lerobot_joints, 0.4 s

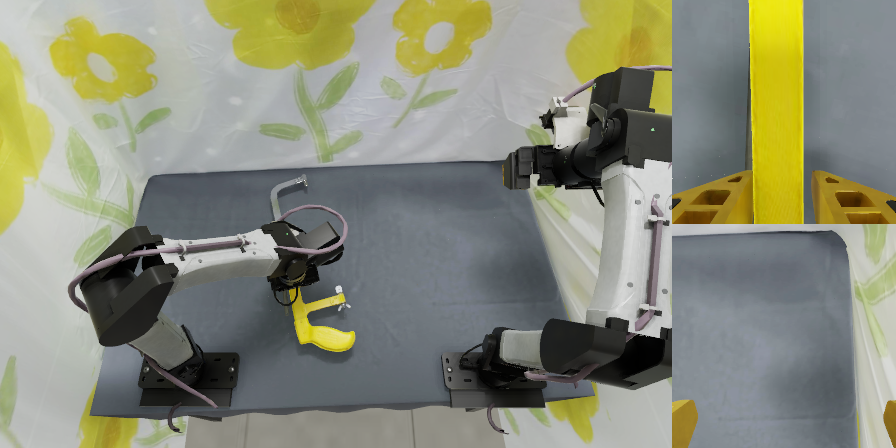R joints -13 76 97 -84 -5 -12, 270 -354 311, 46 0 -89, 1 -100 1, 94. L joints -57 93 54 -48 -17 -70, 195 106 48, 28 12 -95, 25 -97 -5, 27. Camera -146 -14 872, 50 2 -87, 0 -100 -2
{"right_j1.pos": -12.6, "right_j2.pos": 76.1, "right_j3.pos": 96.9, "right_j4.pos": -84.0, "right_j5.pos": -5.2, "right_j6.pos": -11.6, "right_grip.pos": 100, "left_j1.pos": -56.6, "left_j2.pos": 93.5, "left_j3.pos": 54.3, "left_j4.pos": -47.7, "left_j5.pos": -17.2, "left_j6.pos": -69.9, "left_grip.pos": 29}

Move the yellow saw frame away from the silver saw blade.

{"right_j1.pos": -12.6, "right_j2.pos": 76.1, "right_j3.pos": 96.9, "right_j4.pos": -84.0, "right_j5.pos": -5.2, "right_j6.pos": -11.6, "right_grip.pos": 100, "left_j1.pos": -60.7, "left_j2.pos": 96.3, "left_j3.pos": 60.2, "left_j4.pos": -42.9, "left_j5.pos": -15.5, "left_j6.pos": -51.7, "left_grip.pos": 0}
